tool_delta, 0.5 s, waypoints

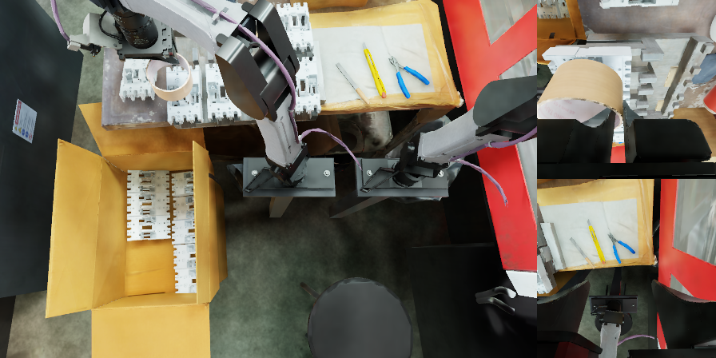R 402 488 462, 0 89 46, 100 0 1, 87. L -185 624 394, -7 99 8, -8 -8 99, 9. Camera 795, 3 98 22, 100 -3 0

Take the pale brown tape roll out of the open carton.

R500500500 L495499538505496498491
